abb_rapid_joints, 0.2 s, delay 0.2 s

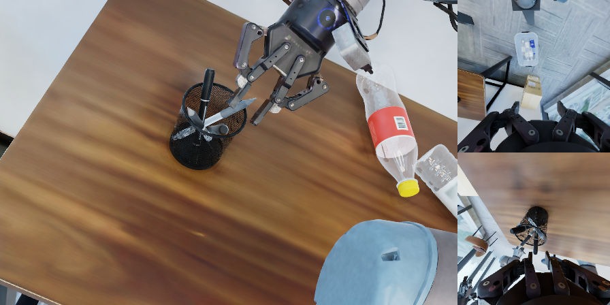R joints 86 -41 27 -33 -67 -176, 621 -215 141, -60 45 -66, -37 -89 -26, 32. L joints 72 -127 112 -102 -83 -15, 370 468 268, 48 -2 -88, 1 100 -1, 88. Camera 157 22 706, 54 -29 -79, -3 -95 32
T_ROB_R: MoveAbsJ [85.9,-40.9,26.8,-32.5,-66.6,-176.5], vmax, fine, tool0;
T_ROB_R: g_MoveTo 32.5;
T_ROB_L: MoveAbsJ [72.5,-126.6,111.6,-102.3,-82.6,-14.7], vmax, fine, tool0;
T_ROB_L: g_MoveTo 87.6;

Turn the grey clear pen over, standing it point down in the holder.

T_ROB_R: MoveAbsJ [87.7,-63.9,58.7,-69.8,-66.1,-142.6], vmax, fine, tool0;
T_ROB_R: g_MoveTo 32.2;
